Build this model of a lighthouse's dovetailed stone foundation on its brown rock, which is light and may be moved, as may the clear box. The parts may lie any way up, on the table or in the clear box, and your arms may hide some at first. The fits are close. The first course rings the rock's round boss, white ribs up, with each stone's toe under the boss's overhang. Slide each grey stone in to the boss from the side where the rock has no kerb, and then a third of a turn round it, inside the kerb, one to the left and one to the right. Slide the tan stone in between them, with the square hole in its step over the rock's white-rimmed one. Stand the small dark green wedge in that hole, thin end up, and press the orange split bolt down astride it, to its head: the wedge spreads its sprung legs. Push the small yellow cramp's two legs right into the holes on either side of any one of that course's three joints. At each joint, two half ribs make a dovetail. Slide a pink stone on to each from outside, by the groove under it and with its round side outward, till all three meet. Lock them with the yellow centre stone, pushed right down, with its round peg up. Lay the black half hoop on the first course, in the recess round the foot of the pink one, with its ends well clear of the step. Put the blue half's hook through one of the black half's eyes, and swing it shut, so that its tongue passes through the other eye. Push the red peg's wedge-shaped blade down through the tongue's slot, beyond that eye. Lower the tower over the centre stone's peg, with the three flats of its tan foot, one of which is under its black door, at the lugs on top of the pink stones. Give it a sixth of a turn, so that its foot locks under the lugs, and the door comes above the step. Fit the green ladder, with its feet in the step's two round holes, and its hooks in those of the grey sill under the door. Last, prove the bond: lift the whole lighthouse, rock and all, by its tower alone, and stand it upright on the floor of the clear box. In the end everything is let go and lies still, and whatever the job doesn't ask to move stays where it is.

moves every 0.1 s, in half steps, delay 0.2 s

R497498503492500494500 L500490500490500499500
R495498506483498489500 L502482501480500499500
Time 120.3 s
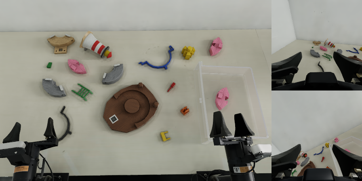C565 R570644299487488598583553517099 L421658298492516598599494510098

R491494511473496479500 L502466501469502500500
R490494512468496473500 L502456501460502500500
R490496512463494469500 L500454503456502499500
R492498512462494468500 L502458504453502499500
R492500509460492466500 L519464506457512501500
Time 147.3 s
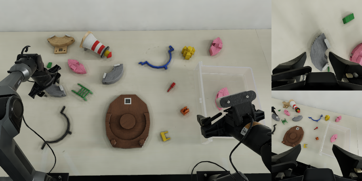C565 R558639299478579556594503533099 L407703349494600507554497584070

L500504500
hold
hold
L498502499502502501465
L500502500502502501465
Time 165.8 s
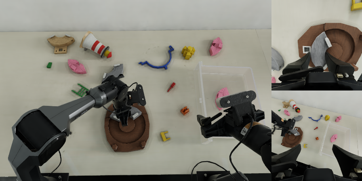C565 R558639299478579556594503533099 L490699317506600499522498403045

L477500502501444498490
L480500502500444497490
L482500500501444496490
L483500499503444497490
L483500499503444497490
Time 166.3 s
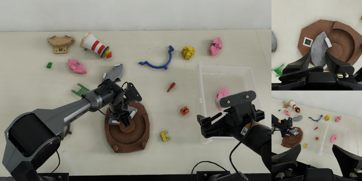C565 R558639299478579556594503533099 L486699315506600501553498415044

L486500498503446497490
L487500497503446497490
L488500495503446497490
L490500494501444496490
L493500496502442494490
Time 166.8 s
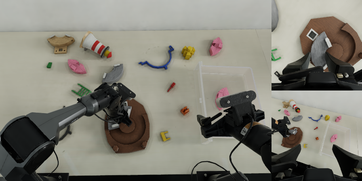C565 R558639299478579556594503533099 L483699313504600503578499437044

L495500496504440495490
L498500496504440495490
L500500497504438495490
L501500496505438494490
L501500496505438494490
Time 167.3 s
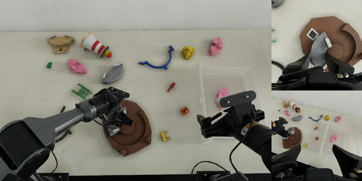C565 R558639299478579556594503533099 L481699309502600504594500465044

L501500496504438495490
L504500498502436494490
L505500497502436494490
L504500495504436495490
L505500494504438495490
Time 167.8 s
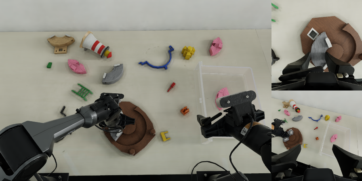C565 R558639299478579556594503533099 L481699306500600505600500498044

L505500494504438495490
L507500495502440494490
L507500498502452494490
L508500499502456494490
L510498498502456494490
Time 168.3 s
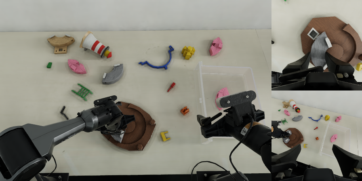C565 R558639299478579556594503533099 L481699304498600506595500530044

L511500499502458494490
L510500501501462496490
L509500505501472496490
L509500508501480496490
L508500509501484496490
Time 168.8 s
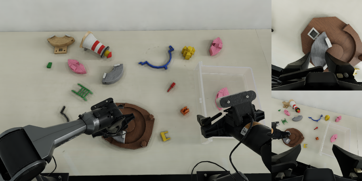C565 R558639299478579556594503533099 L481699302497600507589500546044

L507498511503484497490
L508500512503486497490
L509500511501486496490
L509498511501490496490
L509500511503492497490
